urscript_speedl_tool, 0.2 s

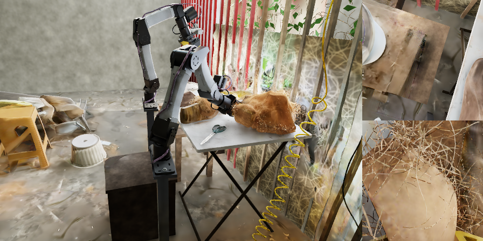R 288 463 1189, 77 51 39, 49 -86 14, 30. L 66 214 1575, 39 88 27, 54 2 -84, 94. Camera 1191, 0 40 91, 100 -1 0

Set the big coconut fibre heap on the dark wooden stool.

speedl(in_tool([-0.001, 0.002, 0.000, 0.01, 0.00, 0.01]), a=5) # right
rq_move(255) # right
speedl(in_tool([0.002, 0.002, -0.001, -0.01, 0.00, -0.01]), a=5) # left
rq_move(2) # left
